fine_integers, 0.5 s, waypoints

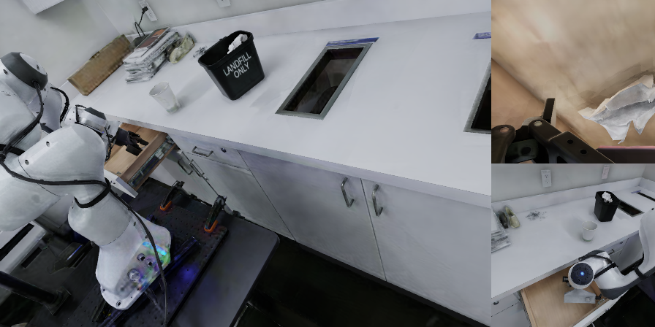R 360 532 -132, 32 -26 -91, 59 81 -3, 87. Camera -19 -665 533, 41 63 -66, 51 -76 -41
35974,53155,-13196,8400,26116,-2125,8725

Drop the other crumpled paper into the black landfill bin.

37119,54063,-14386,8199,26098,-1795,4318
